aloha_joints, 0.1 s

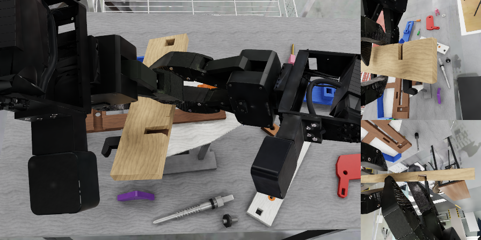R joints -105 -73 103 -133 -7 -3 24, 413 -21 409, 35 82 -45, 29 36 89, 33. L joints -94 45 -71 -123 0 -11 -76, 376 -12 419, 22 -43 -88, 11 90 -41, 59. Camera 153 3 867, 40 -10 -91, -6 -99 8
[-1.635, 0.782, -1.247, -2.142, -0.002, -0.198, -1.335, 0.58, -1.832, -1.283, 1.799, -2.324, -0.127, -0.045, 0.425, 0.33]

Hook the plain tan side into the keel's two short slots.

[-1.635, 0.782, -1.247, -2.142, -0.002, -0.198, -1.335, 0.17, -1.827, -1.270, 1.802, -2.325, -0.124, -0.032, 0.418, 0.33]
